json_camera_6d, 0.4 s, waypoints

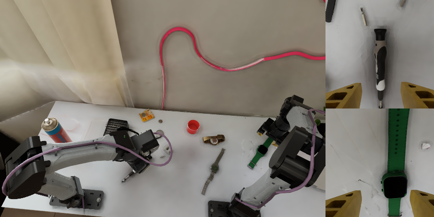R 465 132 885, 3 52 86, 71 59 -38, 50. L -95 215 815, 11 43 90, 69 62 -38, 41. Camera 878, 2 -53 -85
{"right": {"position": [0.465, 0.132, 0.885], "rotation": [0.702, -0.621, 0.349, 0.712, 0.590, -0.381], "gripper": 0.050}, "left": {"position": [-0.095, 0.215, 0.815], "rotation": [0.717, -0.657, 0.232, 0.689, 0.618, -0.379], "gripper": 0.041}}

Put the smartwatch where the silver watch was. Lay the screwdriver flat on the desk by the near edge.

{"right": {"position": [0.487, 0.135, 0.881], "rotation": [0.710, -0.589, 0.387, 0.704, 0.611, -0.362], "gripper": 0.044}, "left": {"position": [-0.095, 0.216, 0.815], "rotation": [0.717, -0.656, 0.234, 0.689, 0.618, -0.378], "gripper": 0.040}}
